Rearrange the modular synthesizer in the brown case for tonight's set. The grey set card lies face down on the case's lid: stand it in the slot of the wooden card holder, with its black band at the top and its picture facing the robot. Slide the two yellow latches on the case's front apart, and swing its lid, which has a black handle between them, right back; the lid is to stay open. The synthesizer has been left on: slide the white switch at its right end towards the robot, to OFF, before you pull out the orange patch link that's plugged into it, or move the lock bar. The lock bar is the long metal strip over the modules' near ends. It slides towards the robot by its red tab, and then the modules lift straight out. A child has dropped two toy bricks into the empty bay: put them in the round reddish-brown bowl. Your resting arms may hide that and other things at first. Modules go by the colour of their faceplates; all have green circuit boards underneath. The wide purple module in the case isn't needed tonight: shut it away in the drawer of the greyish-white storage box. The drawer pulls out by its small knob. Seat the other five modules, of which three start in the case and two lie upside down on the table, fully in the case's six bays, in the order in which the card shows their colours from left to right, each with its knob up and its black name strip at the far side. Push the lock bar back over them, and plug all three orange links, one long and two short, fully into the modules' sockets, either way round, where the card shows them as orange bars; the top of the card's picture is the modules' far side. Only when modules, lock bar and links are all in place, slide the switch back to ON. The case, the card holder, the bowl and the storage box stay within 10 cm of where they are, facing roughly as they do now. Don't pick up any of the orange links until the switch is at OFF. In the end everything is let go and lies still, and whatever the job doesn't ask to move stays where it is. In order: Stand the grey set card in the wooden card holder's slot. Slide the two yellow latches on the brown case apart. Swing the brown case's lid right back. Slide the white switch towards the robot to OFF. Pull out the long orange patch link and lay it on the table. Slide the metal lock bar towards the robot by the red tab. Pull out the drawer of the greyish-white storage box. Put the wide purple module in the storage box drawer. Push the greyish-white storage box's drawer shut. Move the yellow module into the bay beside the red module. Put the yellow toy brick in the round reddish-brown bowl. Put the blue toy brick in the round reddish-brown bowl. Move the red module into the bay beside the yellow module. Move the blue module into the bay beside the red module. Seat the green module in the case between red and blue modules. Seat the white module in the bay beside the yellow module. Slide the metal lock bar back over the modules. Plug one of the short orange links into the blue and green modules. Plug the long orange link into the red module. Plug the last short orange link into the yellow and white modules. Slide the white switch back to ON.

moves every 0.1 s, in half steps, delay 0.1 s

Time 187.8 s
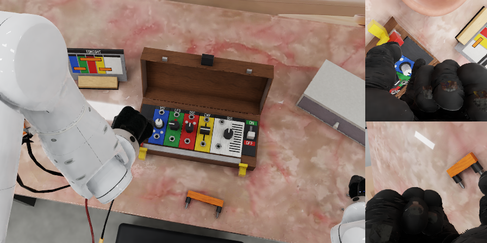C568 R611723285523597488454500411068e595648186 L466713325500600501516499599032e447589303

L498548498
L498544498e527538504
L500532498e532526499
L503518506
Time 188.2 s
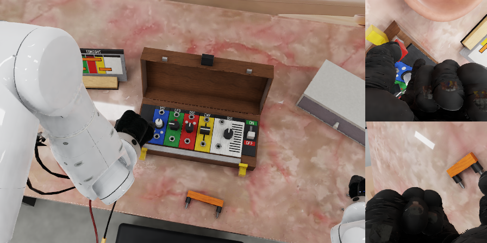C568 R611723285523597488454500411068e595648186 L466721326500600501516499599032e450596304

L502510514
L500508516
L500506514
L502506512e514500496
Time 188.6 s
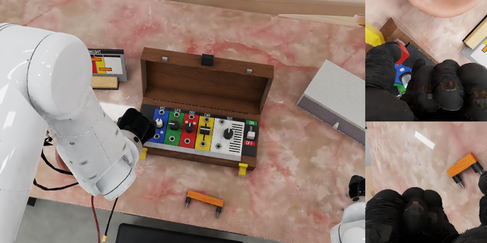C568 R611723285523597488454500411068e595648186 L467723329500600501516499599032e452597304

L502504512e514500496
L502504514
L499502510
L501500508
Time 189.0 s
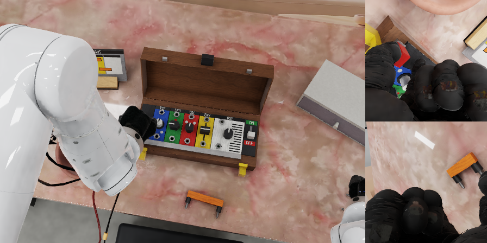C568 R611723285523597488454500411068e595648186 L467724330500600500516500599033e453597303

L501498506
L501498506
L501498506
L501498506
L501498506
L501498506
L501498506
R500522500 L501498506
R500540502 L501498506
R498542500498498500500 L501498506
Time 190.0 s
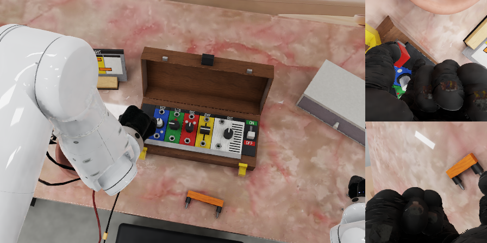C568 R612726285523597488454500411068e595648187 L467724330500600500516500599033e453597303

R498532502 L501498506
R498526502 L501498506
R498522502 L501498506
R498518502 L501498506
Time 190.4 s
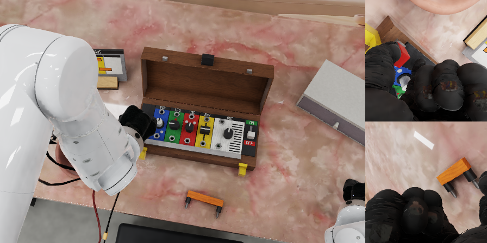C568 R612733284523597488455500411068e593652188 L467724330500600500516500599033e453597303

R498516502 L501498506
R498514502 L501498506
R498510502 L501498506
R498510502500500500492 L501498506
